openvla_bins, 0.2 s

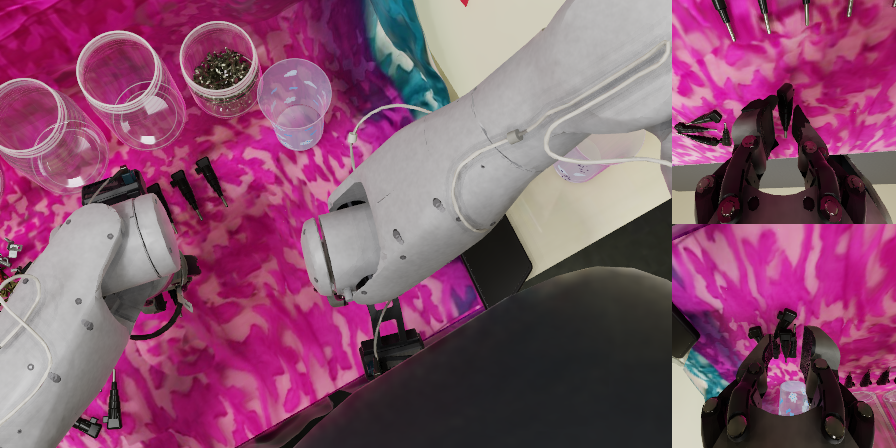R 21 67 1000, -1 19 98, -97 25 -6, 30. L -199 72 995, -1 20 98, 94 -33 7, 13. Camera 1050, 0 -20 -98

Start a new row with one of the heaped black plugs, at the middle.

128 132 136 128 128 128 62 135 120 138 129 126 113 0
